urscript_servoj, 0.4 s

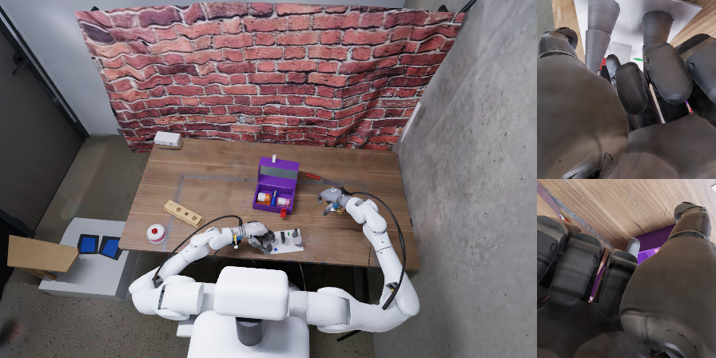R joints -52 -64 -4 -111 -22 14 45, 522 -265 176, 0 0 -100, -98 -20 -1, 49, tips -65 -135 235, -61 -193 236, -28 -144 134, -8 -148 132, 10 -153 129. L joints 53 46 36 -109 28 -20 -16, 367 -25 50, -23 -43 -87, 88 -47 0, 37, tips -69 142 219, -69 189 220, -32 146 135, -10 144 129, 6 152 117. Camera -191 -40 1440, 56 3 -83, 8 -100 2
servoj([-0.9139, -1.1157, -0.0627, -1.9410, -0.3771, 0.2455, 0.7787]) # right
rq_move(121) # right
set_thumb([-0.065, -0.135, 0.235]) # right
set_index([-0.061, -0.193, 0.236]) # right
set_middle([-0.028, -0.144, 0.134]) # right
set_ring([-0.008, -0.148, 0.132]) # right
set_little([0.010, -0.153, 0.129]) # right
servoj([0.9205, 0.8111, 0.6344, -1.8953, 0.4841, -0.3425, -0.2827]) # left
rq_move(155) # left
set_thumb([-0.069, 0.142, 0.219]) # left
set_index([-0.069, 0.189, 0.220]) # left
set_middle([-0.032, 0.146, 0.135]) # left
set_ring([-0.010, 0.144, 0.129]) # left
set_little([0.006, 0.152, 0.117]) # left

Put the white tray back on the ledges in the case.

rq_move(114) # right
servoj([0.9261, 0.8461, 0.5963, -2.0001, 0.4342, -0.2824, -0.3402]) # left
rq_move(147) # left
set_middle([-0.032, 0.146, 0.134]) # left
